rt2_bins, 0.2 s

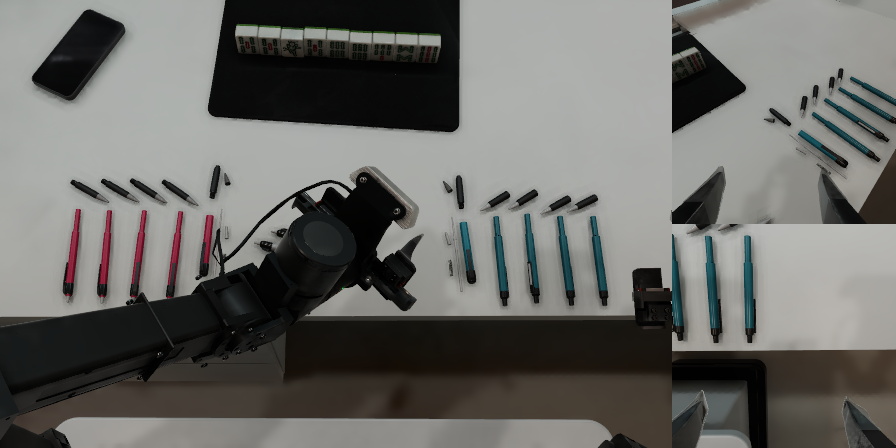R 204 -389 125, 26 -1 -97, 0 -100 1, 87. L 286 -65 137, 60 -63 -49, -72 -69 1, 59. Camera 0 1 850, 37 0 -93, 0 -100 0

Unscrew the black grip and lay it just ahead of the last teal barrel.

0 128 128 128 128 128 128 1 120 150 132 130 129 132 68
